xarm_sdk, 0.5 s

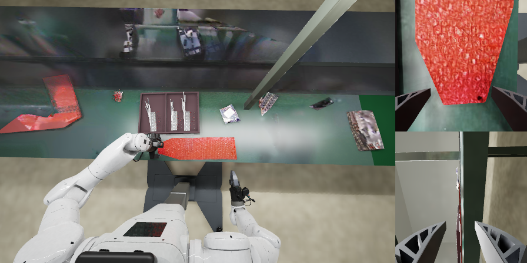R 172 -340 3, 99 14 0, 0 0 -100, 39. L 323 114 26, 1 -21 -98, -100 -2 0, 90. Camera 237 -129 938, 21 1 -98, 2 -100 0
right.set_servo_cartesian([172.0, -340.3, 2.9, -89.8, 0.2, -82.2])
right.set_gripper_position(368)
left.set_servo_cartesian([323.3, 114.1, 26.0, -179.8, -11.9, -88.6])
left.set_gripper_position(850)

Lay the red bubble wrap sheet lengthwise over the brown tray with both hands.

right.set_servo_cartesian([172.3, -340.3, 2.9, -89.8, 0.2, -82.2])
right.set_gripper_position(381)
left.set_servo_cartesian([322.0, 112.0, 15.7, -180.3, -12.0, -89.0])
